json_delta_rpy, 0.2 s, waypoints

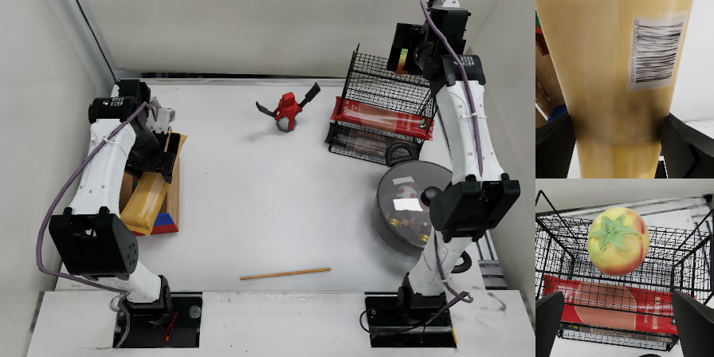R 525 -310 326, 86 -14 -49, -16 -99 0, 87. L 283 311 187, 19 -4 -98, -15 -99 1, 65. Camera -155 46 951, 49 -1 -87, 0 -100 1

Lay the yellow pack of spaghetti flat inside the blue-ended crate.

{"right": {"position": {"x": -0.3, "y": -0.1, "z": 0.1}, "rotation": {"roll": 0.0, "pitch": 0.1, "yaw": 0.0}}, "left": {"position": {"x": 27.8, "y": 25.4, "z": 9.8}, "rotation": {"roll": -0.1, "pitch": -3.8, "yaw": 6.7}, "grip": 0.27}}
